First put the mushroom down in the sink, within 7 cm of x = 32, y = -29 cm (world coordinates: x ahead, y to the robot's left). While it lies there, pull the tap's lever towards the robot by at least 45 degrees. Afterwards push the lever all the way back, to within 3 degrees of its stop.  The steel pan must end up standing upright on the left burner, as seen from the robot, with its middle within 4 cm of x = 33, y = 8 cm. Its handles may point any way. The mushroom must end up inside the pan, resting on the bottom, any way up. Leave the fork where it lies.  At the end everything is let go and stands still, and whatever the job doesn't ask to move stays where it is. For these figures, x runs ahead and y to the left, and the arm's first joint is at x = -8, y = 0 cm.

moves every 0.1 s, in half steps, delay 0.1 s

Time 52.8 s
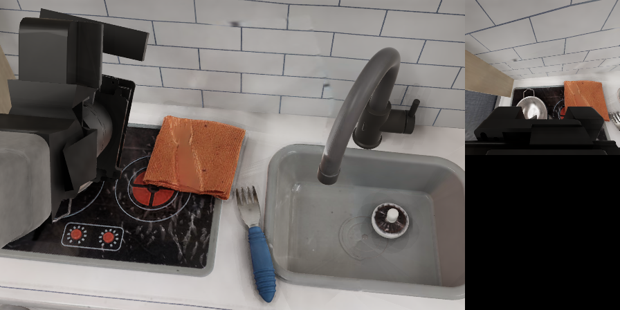C556 R463629341492570571597521490027

R578482442493496491500
R574502437491494491500
R574502437493492493500
R572496439497492492500
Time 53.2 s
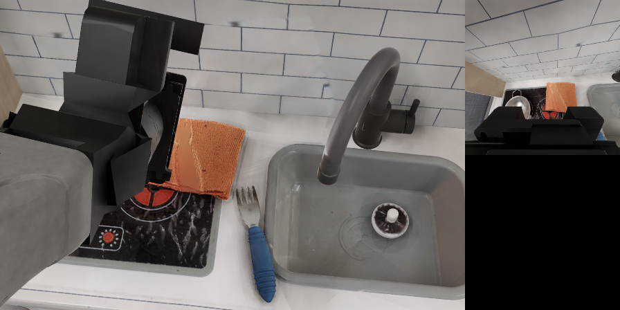C556 R477624335496570571598518488027

R571488445499492492500
R571486447501492490500
R569488447501490490500
R569490449501490492500
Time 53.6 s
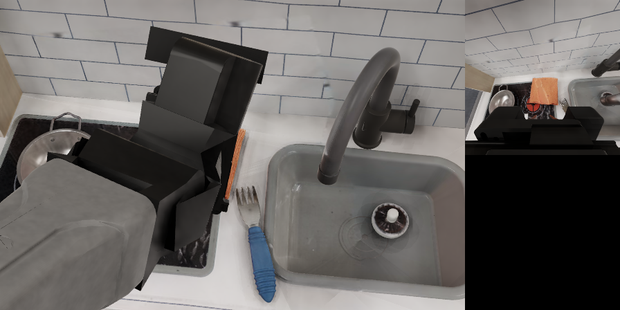C556 R491624328498571571598516487027

R570492451501490492500
R570492455501490492500
R573492463501490490505
R579494472501490490505
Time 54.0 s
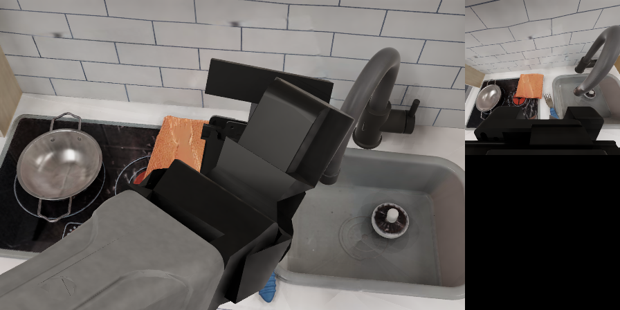C556 R503625320500570571598513487028

R582494478501492490500
R584496482501492492510
R585498484501492492510
R585500488501492492505
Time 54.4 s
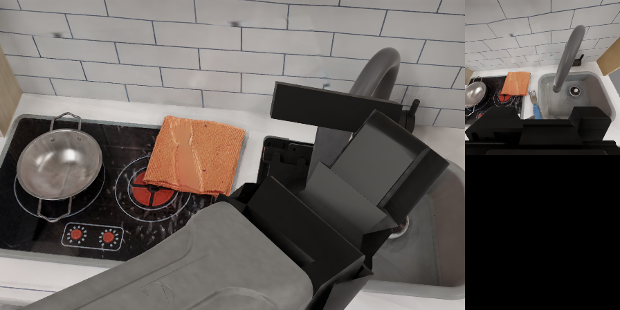C556 R517626316502570571599510487040

R585502490501492490508
R585502490501492490510
R588502491501492490505
R585510498501494490509
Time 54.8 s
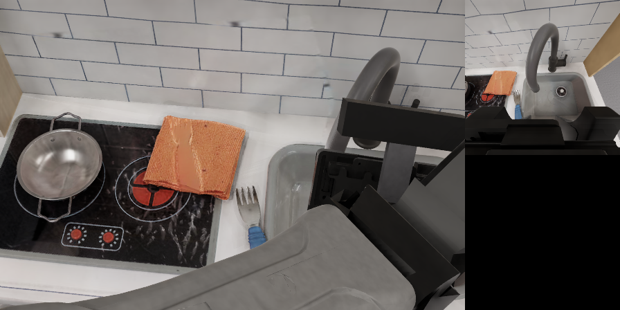C556 R531628315504570572599507488052

R582520506501494492511
R576526511501494492506
R561538528503494492500
R546540538503496492500
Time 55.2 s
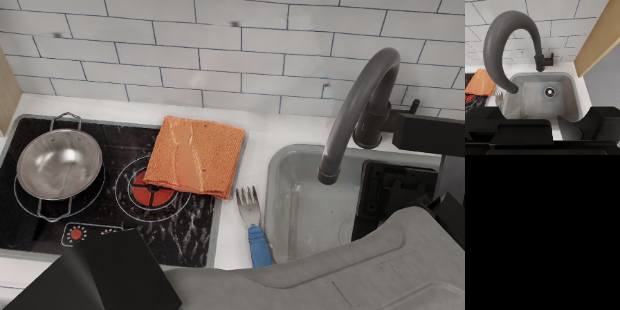C556 R543634316504570571599505489063

R535536543503498492500
R532524542505498491500
R528512542505498491500
R528506538504500489500
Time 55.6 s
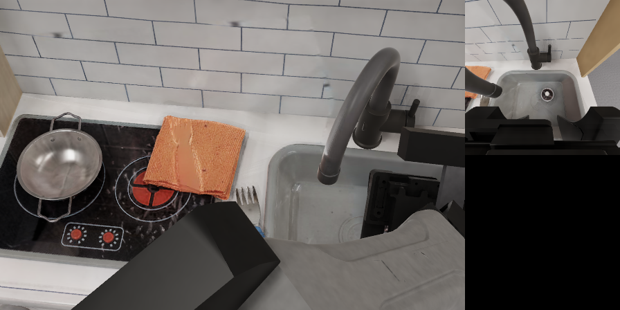C556 R546643319502570571599506491062

R525504533505502491500
R520504527503502492500
R520504523501502494500
R519504521501504494500
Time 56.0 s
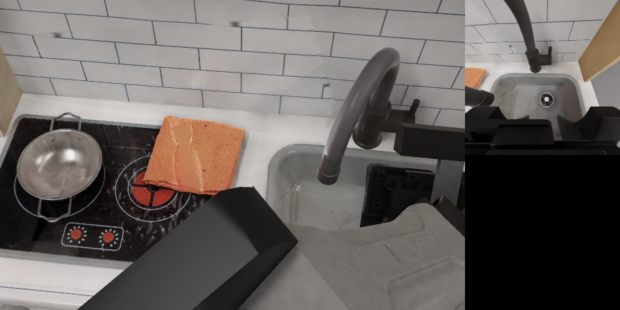C556 R546646323502569572600505492062

R519504519499504494500
R519502519499504492500
R521502517499504492500
R520498513499504492500
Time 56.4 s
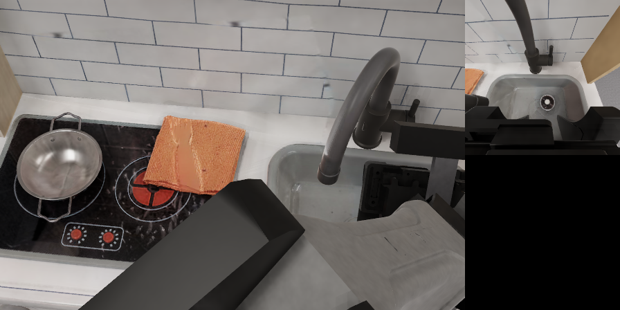C556 R546648326502569572600505492062

R522494509499504494500
R521490507499504494500
R521490507499502494500
R519492505499502494500
